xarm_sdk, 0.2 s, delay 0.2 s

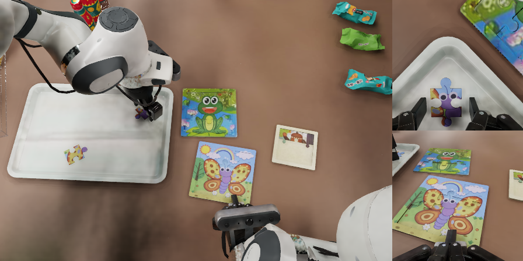R 216 -85 20, 76 12 -64, 14 -99 -1, 0. L 461 155 12, -1 0 -100, -70 -71 1, 61. Camera 8 -14 861, 42 3 -91, 4 -100 -1
right.set_servo_cartesian([215.5, -85.5, 19.9, -179.2, -50.2, 7.6])
right.set_gripper_position(0)
left.set_servo_cartesian([461.3, 155.5, 12.0, 179.5, 0.5, -44.7])
left.set_gripper_position(593)

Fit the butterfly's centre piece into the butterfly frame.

right.set_servo_cartesian([212.4, -91.6, 2.0, -180.1, -49.7, 7.4])
left.set_servo_cartesian([463.7, 154.8, 13.3, 179.8, 0.4, -44.8])
